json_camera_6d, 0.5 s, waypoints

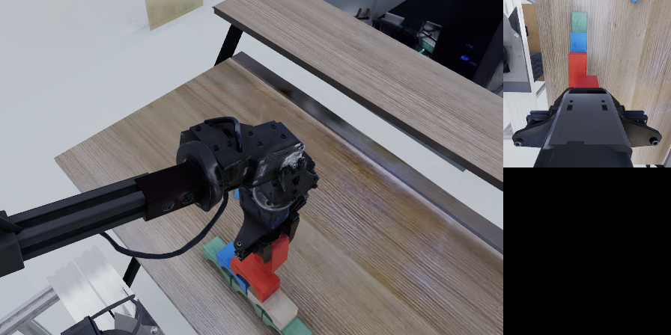R 22 81 482, 1 61 79, 71 -56 42, 28. Camera 589, 0 -61 -79
{"arm": {"position": [0.022, 0.081, 0.482], "rotation": [-0.700, -0.562, 0.440, 0.714, -0.562, 0.418], "gripper": 0.028}}

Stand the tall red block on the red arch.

{"arm": {"position": [0.005, 0.092, 0.491], "rotation": [-0.687, -0.579, 0.440, 0.727, -0.544, 0.419], "gripper": 0.000}}
